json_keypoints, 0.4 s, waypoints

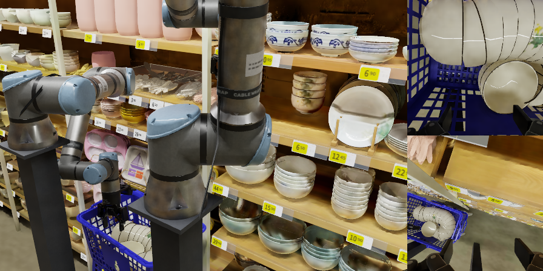R 433 -195 179, 23 7 -97, 29 -96 0, 88. L 241 257 -461, -18 -18 -97, 13 -98 16, 88. Camera -569 -807 485, 75 55 -38, 59 -80 0
{"right": {"points": [405.4, -203.3, 296.0, 417.1, -143.4, 179.5, 448.1, -246.4, 179.3]}, "left": {"points": [262.3, 278.0, -345.3, 248.1, 204.1, -453.1, 234.3, 309.4, -469.9]}}

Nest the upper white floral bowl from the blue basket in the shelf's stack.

{"right": {"points": [344.7, -126.8, 110.5, 321.5, -78.1, -9.4, 376.1, -170.8, -9.4]}, "left": {"points": [262.4, 277.9, -345.3, 248.1, 204.0, -453.1, 234.2, 309.4, -469.8]}}
